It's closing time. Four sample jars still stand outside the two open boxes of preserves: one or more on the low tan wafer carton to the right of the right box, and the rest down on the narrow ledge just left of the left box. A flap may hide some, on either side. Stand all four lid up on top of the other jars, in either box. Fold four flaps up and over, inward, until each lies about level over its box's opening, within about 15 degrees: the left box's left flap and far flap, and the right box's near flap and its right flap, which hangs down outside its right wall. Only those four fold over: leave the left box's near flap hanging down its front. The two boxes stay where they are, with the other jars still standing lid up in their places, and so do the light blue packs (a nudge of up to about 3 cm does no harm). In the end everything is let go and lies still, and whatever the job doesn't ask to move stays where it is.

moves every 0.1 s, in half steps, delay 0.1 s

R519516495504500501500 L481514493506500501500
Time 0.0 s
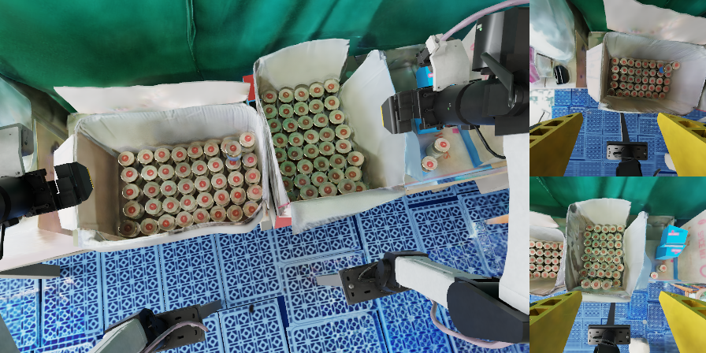C572 R567624322490587549597498522094 L410627286490590543597499524094

R538530488508502501500 L460528485510500502500
R552542480512500502500 L447538475516504503500
R551538474515496505500 L450532471519510505500
R549538474515492505500 L456530472523514506500
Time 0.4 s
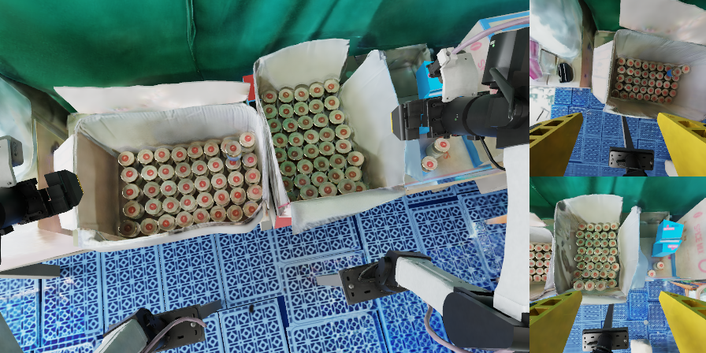C572 R576631321493586551599498517094 L401634284487588545596499530094

R545540475515490505500 L457530477523516506500
R544544479515488505500 L457532479524518504500
R542544481517488505500 L459532481524520504500
R541542483519488505500 L458532483525520506500
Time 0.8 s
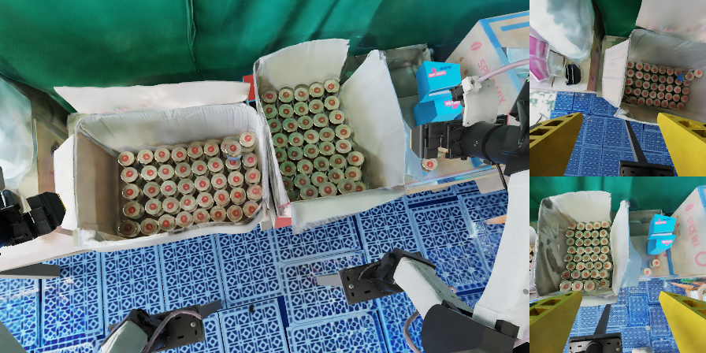C572 R587640316493583556599499514094 L390642279485583553595498530094

R539540482519486505500 L458530485527520507500
R539538484522486504500 L458530487527518507500
R541538487522486504500 L455530488527518507500
R541538487522486502500 L457538489526518504500
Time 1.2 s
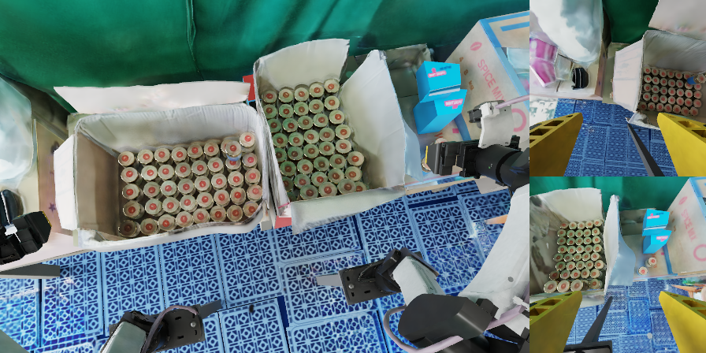C572 R598649312492579561599500512094 L379649274482576562596499529094

R542538489522486502500 L455542488526518504500
R540546489522486504500 L459546489526518504500
R540550491522488504500 L463548490528518505500
R534554492522488504500 L471552491528516505500
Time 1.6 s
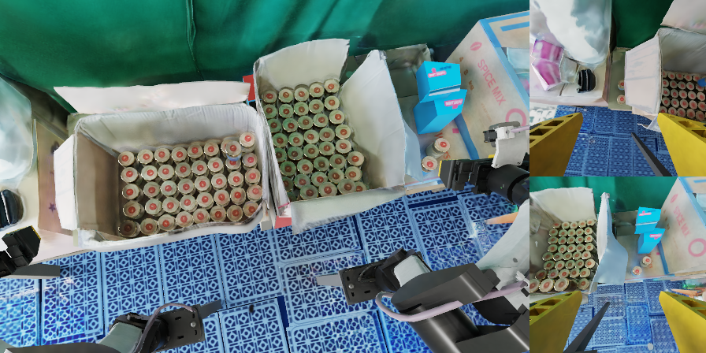C572 R608657308492574567599501512094 L369659270482570569596498527094

R530556493524488504500 L477556492528516505500
R522562491524488504500 L485560493528516505500
R515564492524490504500 L491564494528514505500
R507566493522490504500 L499566496528514505500
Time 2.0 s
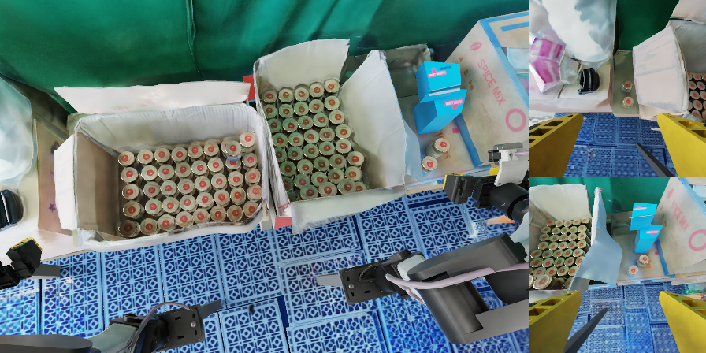C572 R616669306490568572599501513094 L362671267482562576597499524094

R501568494522490504500 L507566497526514502500
R495572495522490504500 L512568498526512502500
R488572496522492504500 L514568498526512502500
R482572497521492506500 L519570497524512500500
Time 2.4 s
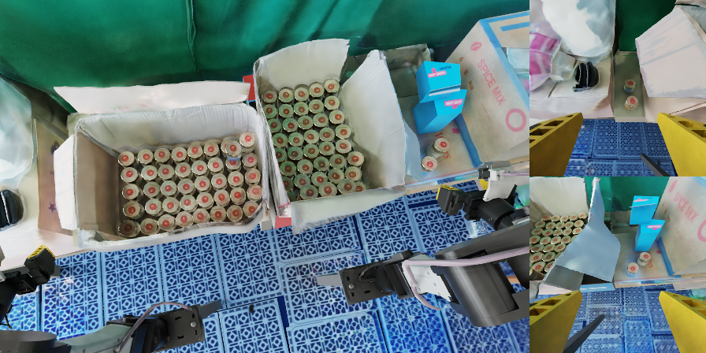C572 R618683304488563577599500515094 L361685265482554582598499521094

R480570497519494505500 L519570497524512500500
R478570496519494505500 L518564503524510502500
R478570496519494505500 L517560509524510502500
R478570498519494507500 L517544521520510499500
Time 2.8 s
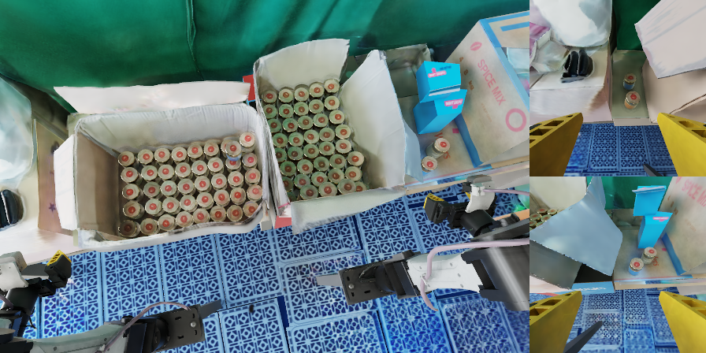C572 R617697303487558581599500516094 L362699264484547587598500519094

R478570500519494507500 L517532529519508497500
R478554512519494505500 L513514541517506497500
R476542520517496507500 L518510550514506490500
R477524531513498506500 L519506558511506486500
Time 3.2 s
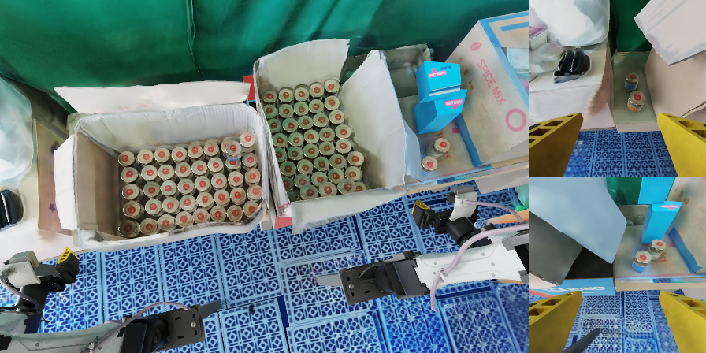C572 R616710303486553584598498518094 L361705267482541589598505517094

R470516535510498512500 L516504562509504485500
R467510537507498517500 L509500566504500487500
R470508535505500519500 L505500568503498484500
R471504538503502519500 L492482547499494484500
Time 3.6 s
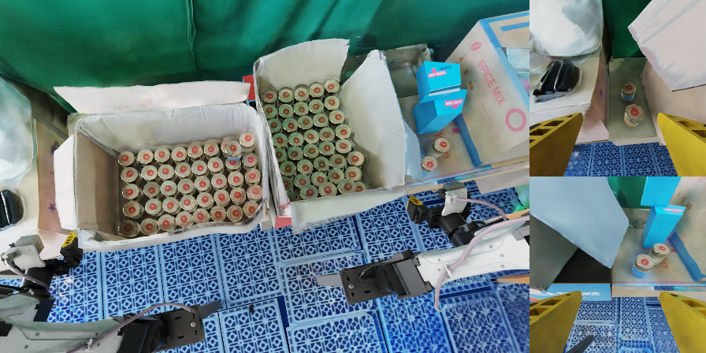C572 R615714308486550586598494519094 L362704278486538591599504514094

R471504540501502518500 L479464527496492485500
R473510542499502518500 L462436512495490495500
R474512544497504518500 L448402509498492510500
R488506547497504518500 L452388508498494514500
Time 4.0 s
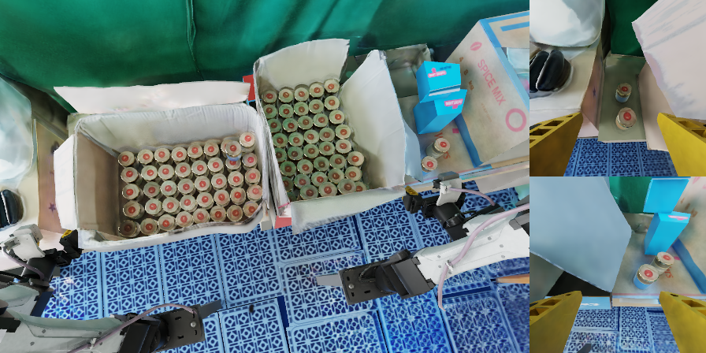C572 R613714316485547587598493521094 L362703281487545588598492519094

R504498547495504517500 L462384510498496514500
R531484536498504512500 L471368515501500516500
R550472527501504508500 L480356521505502517500
R558454516 L495352528509506518500
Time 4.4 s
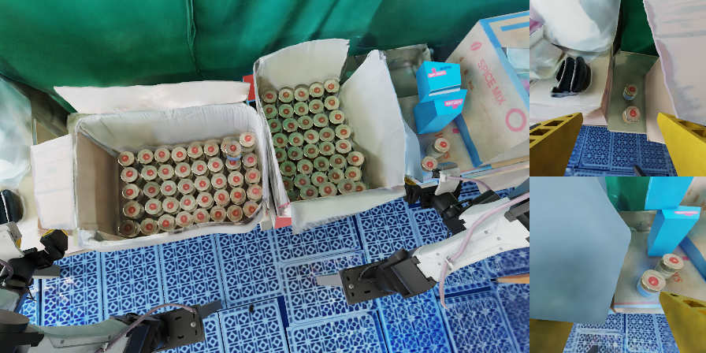C572 R613716321482550585598502520094 L358694277481554582596492528094

R570432518507502495500 L504350535513508516500
R572412518512498488500 L519352542516512515500
R570402520514496486500 L529354545518512513500
R562392519517496485500 L542360552518512513500
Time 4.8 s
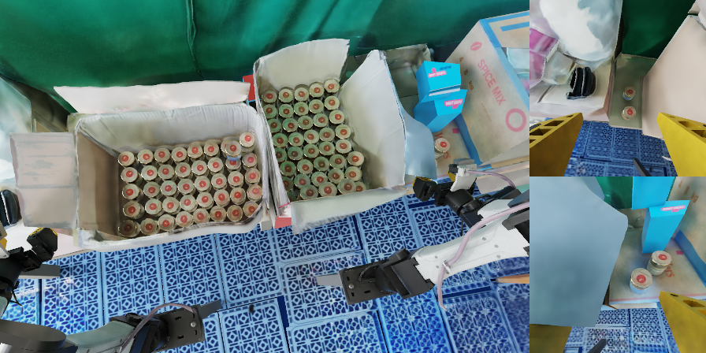C572 R620710321481552583598509517094 L361681276479556580596495529094

R554386517517494485500 L550366553518510513500
R540382515514494486500 L561392545511506508500
R534378516514496486500 L565424533502502502500
R518378515516496487500 L569456538486500498500
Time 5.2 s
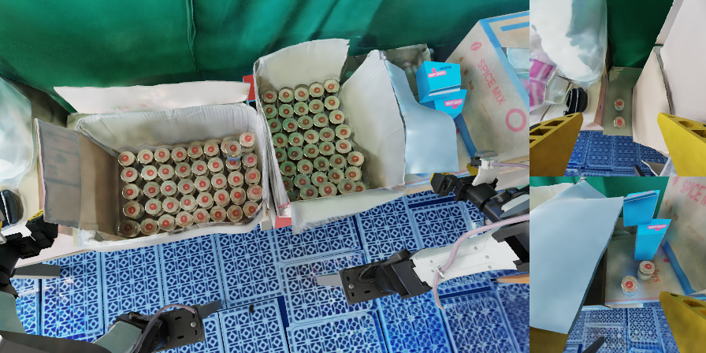C572 R626698321481552583598508517094 L371665283481552583597498524094

R504378515516496487500 L566476542476498496500
R486384514514496490500 L553488545470498499500
R473388514513498492500 L539486547469498503500
R459398515511498494500 L527492547469500505500
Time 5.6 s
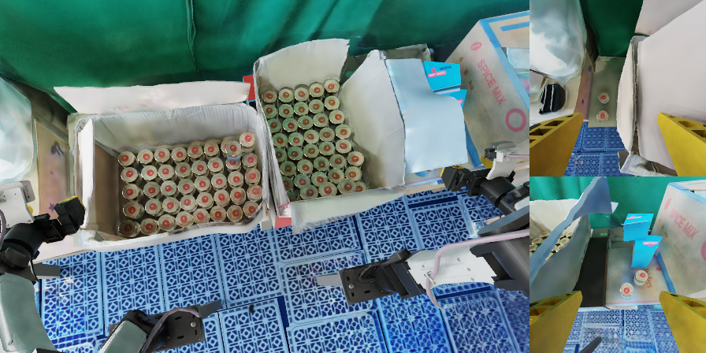C572 R625684321483551584598503518094 L385666290489566575598494520094

R443408515508498499500 L519506546467502505500
R427432510 L515524545467502503500
R417450508501500506500 L514532547471504503500
R413470510491504507500 L508532546483500503500
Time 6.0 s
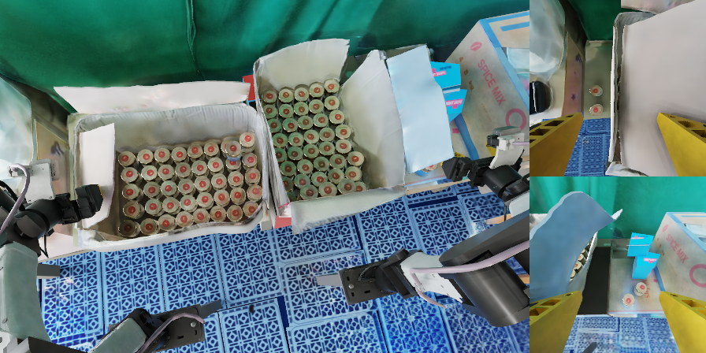C572 R617669323484548586598497520094 L392671296493580560599496516094

R413482512485506506500 L505532541491498505500
R418500515475510504500 L497514530
R422516517467512503500 L495502517
R432532519461514502500 L496496510
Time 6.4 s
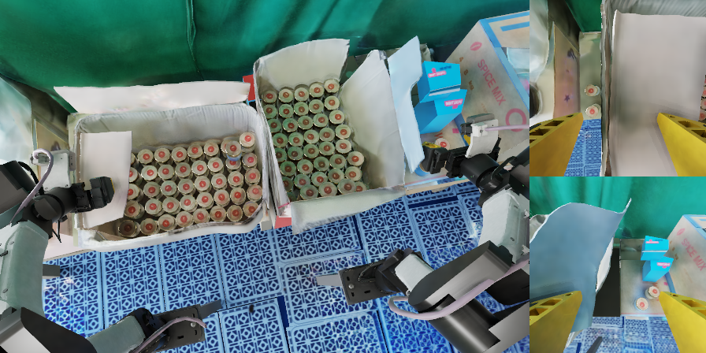C572 R602666326483555582597498522094 L394677301493583555599498515094

R442542521458518497500 L496496510
R456546523457518493500 L496496510
R469546527459516491500 L496496510
R492524523473516491500 L496496510
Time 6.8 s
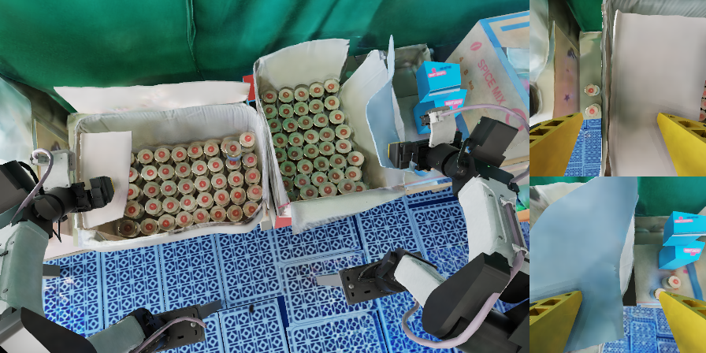C572 R588675329483574566598503522094 L394677301493583555599498516094

R500518524485514491500 L496496510
R498516526491510492500 L499496508
R493520527493506495500 L499498506
R493512527497506495500 L499498504
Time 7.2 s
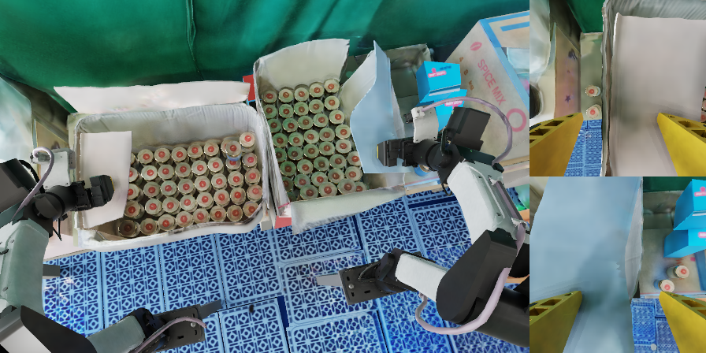C572 R585682330488583555598502518094 L394676302492583555599499516094

R498504526503506496500
R498502524504504499500
R497504520
R493510515
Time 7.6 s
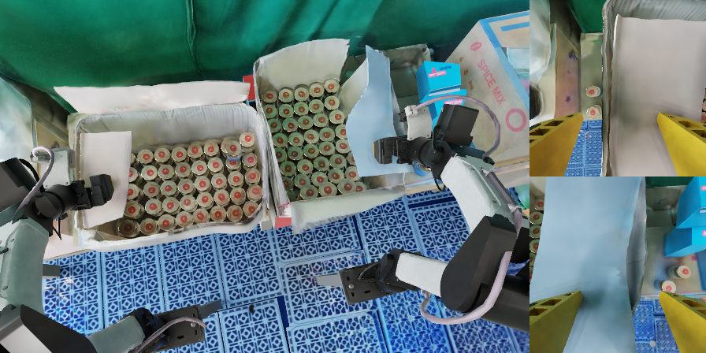C572 R585685332491583554599500516094 L394676302492583555599499516094

R492512513
R492514509
R491516505
R492516501
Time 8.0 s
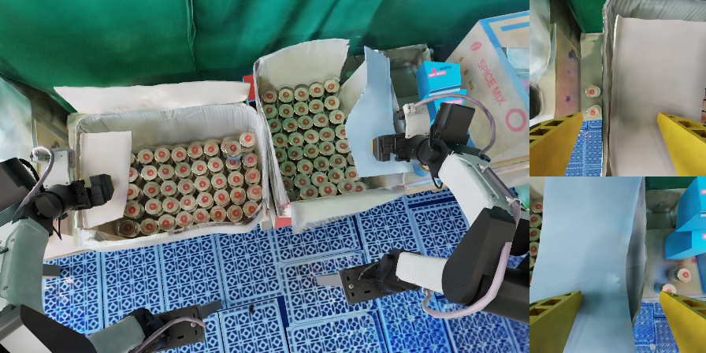C572 R585686334492583556599499516094 L394676302492583555599499516094

R492512499
R492508499
R492506499
R494506499
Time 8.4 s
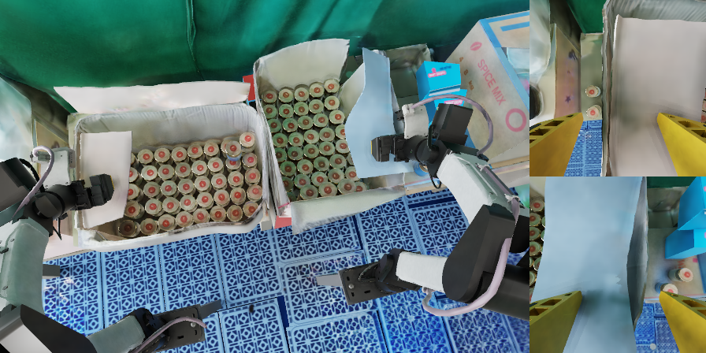C572 R585687334492583555599499516094 L394676302492583555599499516094

R494506499
R494504499
R496504499
hold
hold
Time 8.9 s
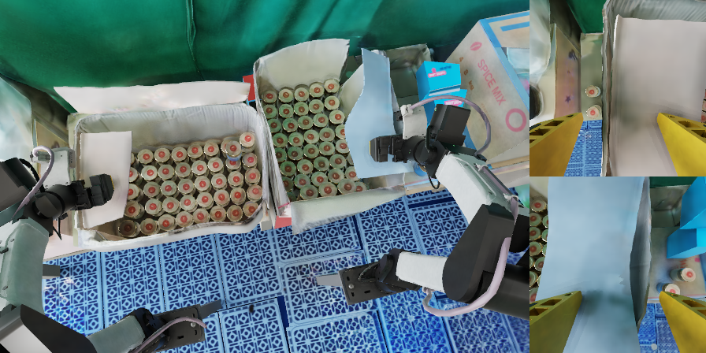C572 R584688334491583555599500516094 L394676302492583555599499516094

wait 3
R500474500 L500474500
R500448500 L498448500
R515424505502502498485 L481434491498500500483
R535392522511504496485 L462430483496502499483
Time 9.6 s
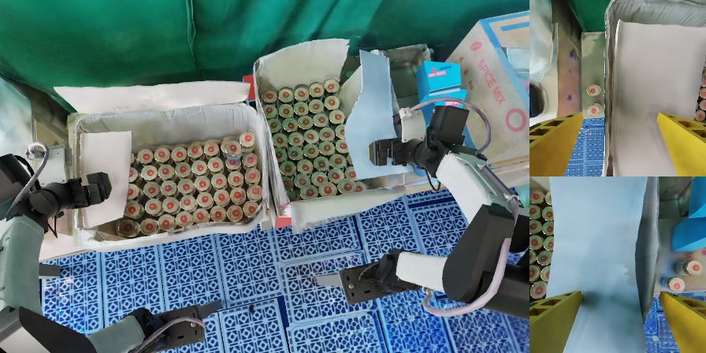C572 R583688331490586549599503516090 L393673302492585553599499516090

R563402523511506494493 L442448474490502500492
R584424518507508493500 L426470467486504500500
R591448511503506494500 L425492463482508497500
R590464509501504496500 L425498461482510497500
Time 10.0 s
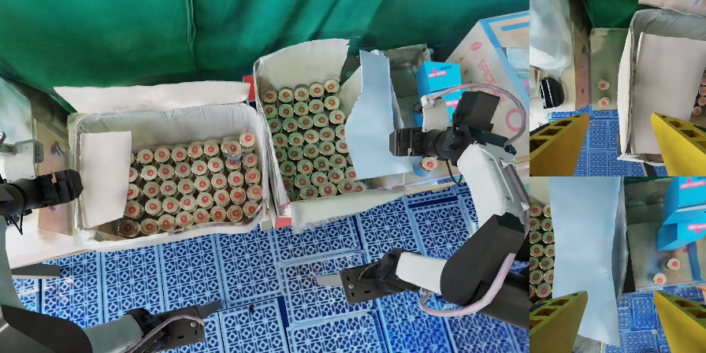C572 R592678332494587549600502509080 L383665298492589545598498520078

R588476507498502498500 L427506463484512499500
R588476507498502498500 L429514464486512500500
R588482509499502496500 L439536467486510500500
R588488509499502496500 L446552469486508500500
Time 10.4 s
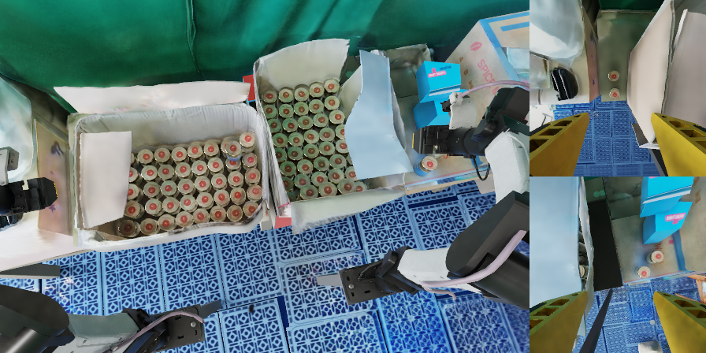C572 R607678331497589545600502502080 L371668293495593536598498519078

R584506508499500496500 L467568476488508500500
R580520509499500496500 L476574484492508501500
R565536511499500496500 L494582487494506499500
R558542518 L513598482493504493500
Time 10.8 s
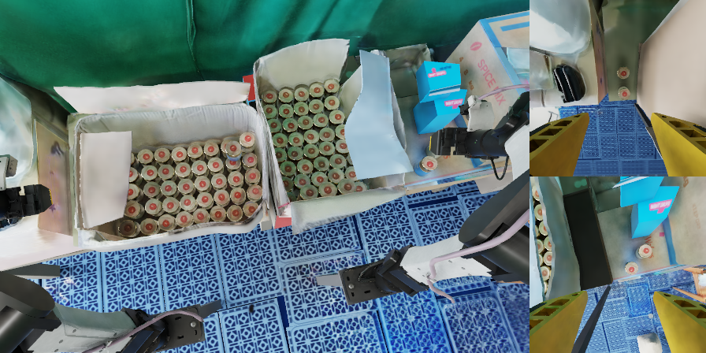C572 R619684330498592540600503498080 L363677293493594532599501517078

R546550518 L521606481493504491500
R534560514503498496500 L525604484493504491500
R519572507 L529600487493504493500
R507578497 L529594487493502493500
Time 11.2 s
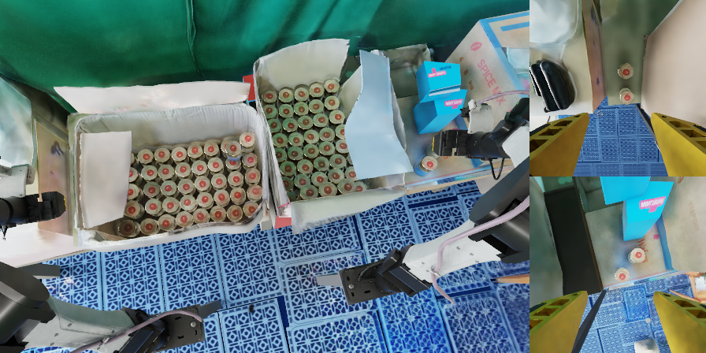C572 R626693334502591542600499498080 L362692293493595531599502517078

R503560492 L529570485495502491500
R503546494 L531562485495502491500
R506538499 L526554488497500491500
R506538499 L528554489495500491500
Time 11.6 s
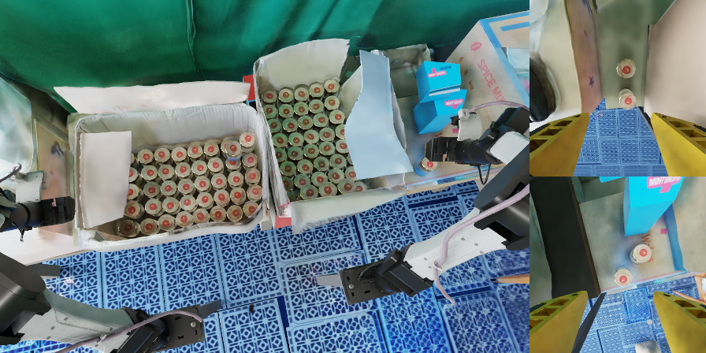C572 R626703335501591542600500498080 L363702293493595531599502516078

R503536494 L529550485496500489500
R503528494 L527542484495500491500
R505522497 L525536486497500491500
R505520497 L527534486497502491500
